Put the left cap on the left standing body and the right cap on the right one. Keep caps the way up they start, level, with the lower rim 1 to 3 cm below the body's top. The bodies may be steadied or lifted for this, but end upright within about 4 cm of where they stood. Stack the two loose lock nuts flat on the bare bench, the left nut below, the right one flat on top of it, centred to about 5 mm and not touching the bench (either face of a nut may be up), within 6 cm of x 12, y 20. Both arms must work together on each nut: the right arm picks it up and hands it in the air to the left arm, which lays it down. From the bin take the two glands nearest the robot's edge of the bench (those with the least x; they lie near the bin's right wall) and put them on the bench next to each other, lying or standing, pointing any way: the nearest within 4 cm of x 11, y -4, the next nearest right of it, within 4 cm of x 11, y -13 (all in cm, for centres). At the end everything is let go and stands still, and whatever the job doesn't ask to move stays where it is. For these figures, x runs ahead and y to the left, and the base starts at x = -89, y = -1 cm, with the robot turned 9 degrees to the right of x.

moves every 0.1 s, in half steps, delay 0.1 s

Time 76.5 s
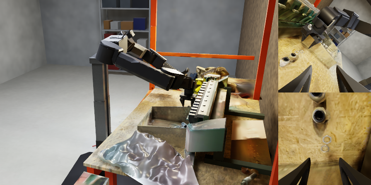C521 R583687663501600503591501459052e539608604 L575658714491505401426433503045e530617790

R511520502 L492494511497496505500
R507520505 L492496511497496507500
R507520503 L492494511497496507500
R508518501496500501500 L492494513499496504500
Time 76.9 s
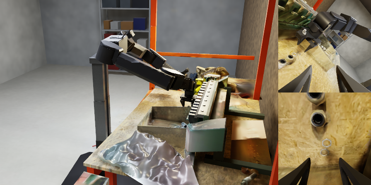C521 R584691664500600502592501460052e540609608 L575656714493501400427431504045e529617791

R511518504 L490496512499496504500
R511510506 L494496513
R506506501 L494498513
R506504497 L496496515
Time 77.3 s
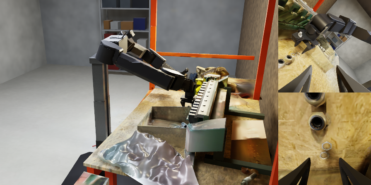C521 R585693664498600501592502460052e540610610 L574656713494500400428430505045e529617791

R506504497 L496496515
R506504497 L496498515
R506502497 L500498510
R506498499 L499496504
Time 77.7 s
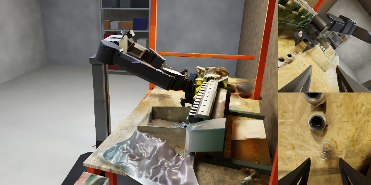C521 R585694664499600501592501460052e540610610 L574656715494501400429430504045e528617792

R506496501 L500496502
R504496501
R502494502
R502494502
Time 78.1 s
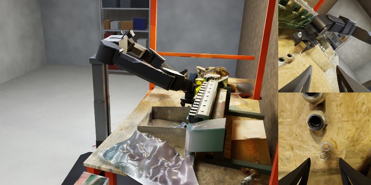C521 R585694664499600500592501460052e540610611 L574656715494500400429430504045e528617792

R502494502
R502494502
R502494500
R500496500
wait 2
R498518500500498500500
R498534500500496500500
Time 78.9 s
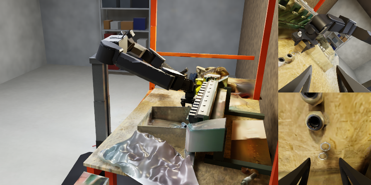C521 R585694664500600501592501460052e540610611 L574656715494500400429430504045e528617792

R498538498
R493540497
R493534495
R497528494
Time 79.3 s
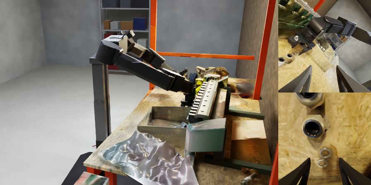C521 R586699665500600501592500462052e540612614 L574656715494500400429430504045e528617792

R495524495
R495524497
R493524497
R493524497
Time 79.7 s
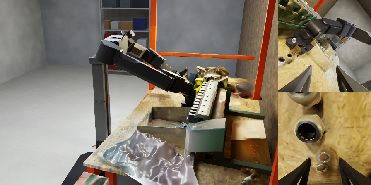C521 R586703665500600501592500461052e540614616 L574656715494500400429430504045e528617792

R493522495
R493514495
R493510497
R493508497
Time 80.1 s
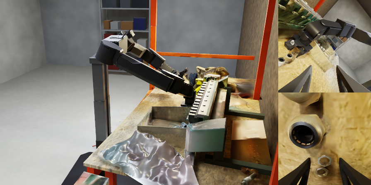C521 R586705665500600501592500461052e540615617 L574656715494500400429430504045e528617792

R493508497
R493508497
R493508497
R496506499
hold
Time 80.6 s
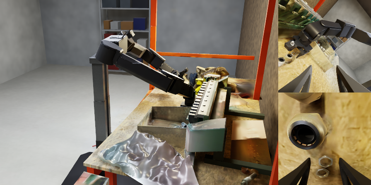C521 R585705664500600501592500461052e540615617 L574656715494500400429430504045e528617792

hold
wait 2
R498502498500500500460
R498502498500500500460
R496502499500500500463
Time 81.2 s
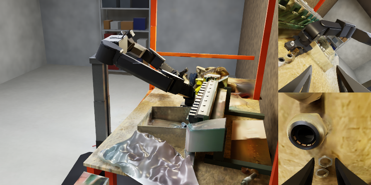C521 R586705664500600501592500462032e540615617 L574656715494500400429430504045e528617792

R498496498500500500475
R497496496500500500475
R496496499500500500475
R496466501502498500490
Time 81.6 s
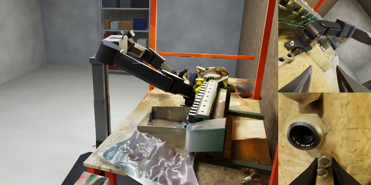C521 R586705664500600500592500461026e540615617 L574656715494500400429430504045e528617792

R496436501504496499490
R502438498506496497490
R515436495516492487490
R506442501527484481490
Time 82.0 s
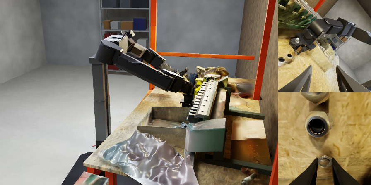C521 R585699665502600502593499464026e540612612 L574656715494500400429430504045e528617792

R501440496529480479490
R503434495527482481490
R501434508529482479490
R499436516529480477490e478490441
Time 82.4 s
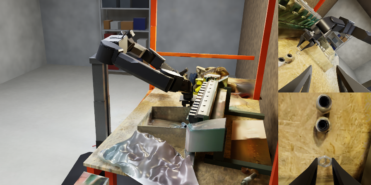C521 R585690666513596523596493474026e537609600 L574656715495500400429430504045e528617792

R491444518529480481490e477498447
R490450524532484483490
R482462525527482481490
R480462529529482481490
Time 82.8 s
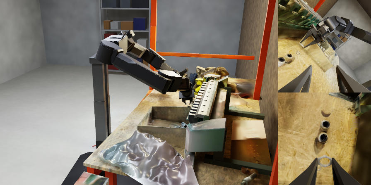C521 R585681671523587544597482485026e534609591 L574656715495500400429430504045e528617792

R481460531530482483490
R482460529527482481490
R484460529527482481490
R482460529529482481490
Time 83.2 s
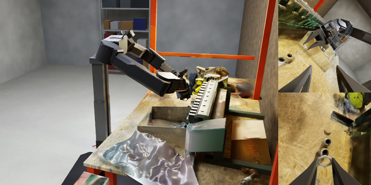C521 R582675678526572564595470494026e531611588 L574656715495500400429430504045e528617792

R484462527527484481490
R484462527528484483490
R484462529527484481490
R486462529527484481490e487522494
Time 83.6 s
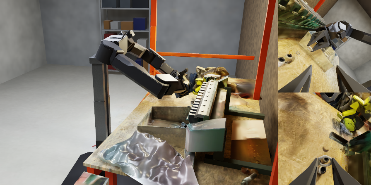C521 R579669686525553581591458499026e529614586 L574656715495500400429430504045e528617792

R482462529529482481490
R487460531530484483490
R489462530527484481490
R492460536527484479490
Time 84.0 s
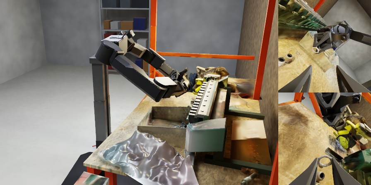C521 R575663692520532593584445501026e528619587 L574656715495500400429430504045e528617792

R494468537526486484490
R499474531520488487490
R504480524516492489490
R508484511509496494490
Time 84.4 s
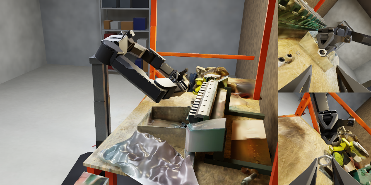C521 R573658699512514598577436500026e529622591 L574656715495500400429430504045e528617792

R506490509507498495490
R506486509509496492490
R505486515509494494490
R505486517509496492490
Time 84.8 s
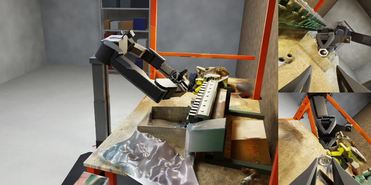C521 R573657701508507599574433499026e529623593 L574656715495500400429430504045e528617792

R506488513509496492490
R504488512509494494490
R507492507506498497490
R507492503
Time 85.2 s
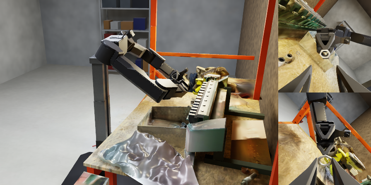C521 R573656704505501600571430497026e530624596 L574656715495500400429430504045e528617792

R504492499
R504492499
R504490499
R504492499
R502492500
R502494500
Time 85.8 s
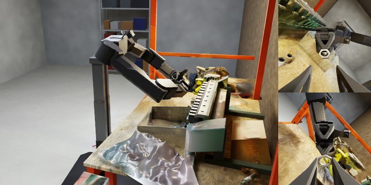C521 R574655704505500600571430497026e530624597 L574656715495500400429430504045e528617792

R500494500
R500496500
R500496500
R500496500
R500496500
R500496500
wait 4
L499496480
L498496464
L493490457
L493490467
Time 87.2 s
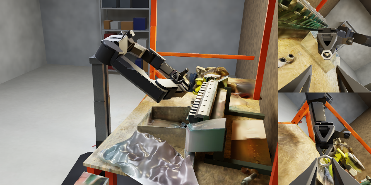C521 R574655704505500600571430497026e530624597 L575657713497502400429429501045e528617792

L493494467496504501500
L494496462
L492494461496506501500
L492494461496506499500
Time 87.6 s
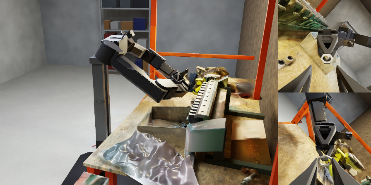C521 R574655704505500600571430497026e530624597 L575656710497502400429429501045e528617792

L495494466
L495492466
L493494467
L491494467
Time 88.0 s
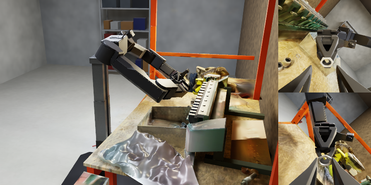C521 R574655704505500600571430497026e530624597 L575656707496502400429429501045e528618791

L491494471
L492494477
L493496481
L493496481
